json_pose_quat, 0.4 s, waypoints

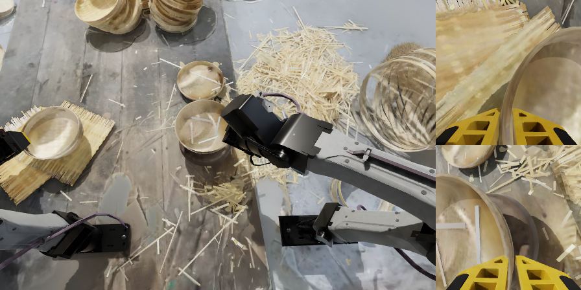R 238 -76 150, 51 23 -82, -27 -87 -41, 4. L 257 504 76, 60 -16 -78, 32 -85 42, 7. Camera -17 -3 698, 37 -5 -93, -4 -100 3
{"right": {"position": [0.238, -0.076, 0.150], "rotation": [0.173, -0.936, 0.188, -0.240], "gripper": 0.004}, "left": {"position": [0.257, 0.504, 0.076], "rotation": [0.158, 0.917, 0.223, 0.290], "gripper": 0.007}}

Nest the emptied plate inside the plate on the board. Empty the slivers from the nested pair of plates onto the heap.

{"right": {"position": [0.238, -0.075, 0.150], "rotation": [0.171, -0.937, 0.188, -0.241], "gripper": 0.000}, "left": {"position": [0.258, 0.505, 0.080], "rotation": [0.156, 0.916, 0.221, 0.295], "gripper": 0.002}}
